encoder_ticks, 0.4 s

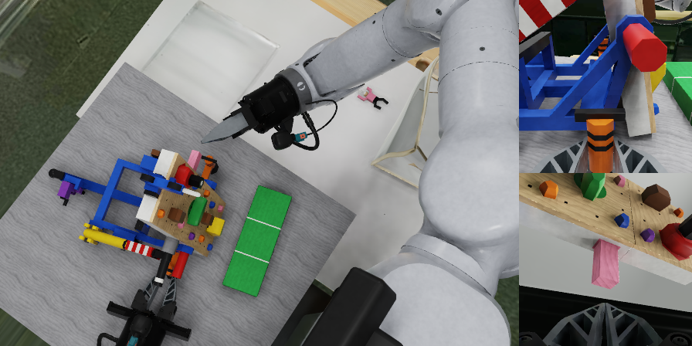R joints -31 -30 -35 -77 -47 -2 -82, 345 -160 312, 37 90 22, -31 -10 95, 0. L joints 41 -39 27 -84 -49 -42 -10, 294 46 169, 27 -93 -26, -96 -28 0, 15. Camera 124 22 1240, 13 -19 -97, -83 -56 0
1690,1704,1645,1173,1518,2022,1110,0,2514,1609,2354,1091,1495,1570,1931,15

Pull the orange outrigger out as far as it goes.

1690,1704,1645,1173,1518,2022,1110,0,2541,1632,2320,1089,1505,1569,1910,0
